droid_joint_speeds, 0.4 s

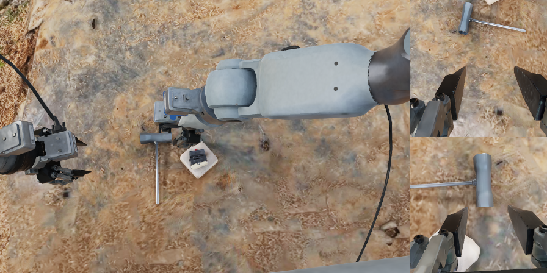R joints 0 75 -91 72 56 -25 -11, 388 66 50, 4 37 -93, 100 -9 0, 45. L joints 67 -38 -12 -97 7 12 65, 331 233 162, 5 -49 -87, -99 -10 0, 51. Camera 114 36 1188, 22 -3 -98, -12 -99 0

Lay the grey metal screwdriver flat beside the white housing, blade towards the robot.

[0.34, -0.40, 0.02, 0.59, 0.05, -0.17, -0.01, 0.55, 0.00, 0.00, 0.00, 0.00, 0.00, 0.00, 0.00, 0.49]
